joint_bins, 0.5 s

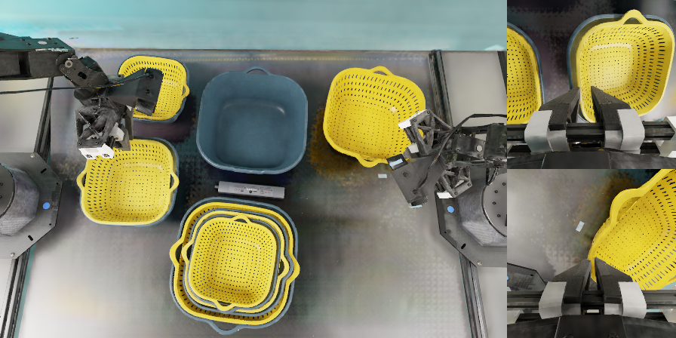R joints -20 -30 66 -14 43 -43, 102 -302 73, 23 14 -96, 81 52 26, 2. L joints 38 -10 46 -21 56 52, 111 234 90, -23 -19 -96, -97 4 22, 14. Camera -129 12 716, 29 -2 -96, 2 -100 3

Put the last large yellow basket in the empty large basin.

128 111 113 134 159 119 0 130 122 122 130 140 125 59
